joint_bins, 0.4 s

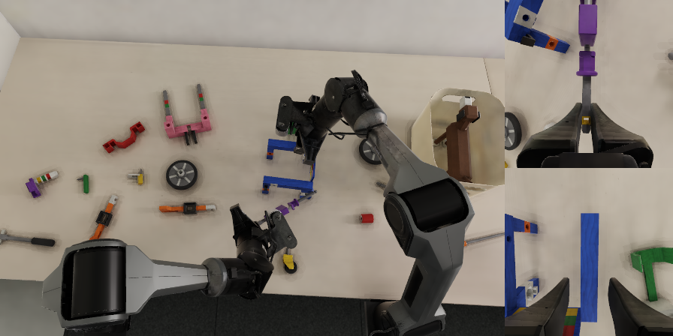R joints 21 116 -91 17 64 -71, 375 -92 111, 1 25 -97, 100 -9 -1, 37. L joints -83 105 -53 46 48 -51, 175 9 66, 55 3 -84, -73 -47 -50, 8. Camera -3 0 878, 37 2 -93, 6 -100 0

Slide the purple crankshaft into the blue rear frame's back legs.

131 131 129 130 121 127 97 128 128 129 128 128 128 0
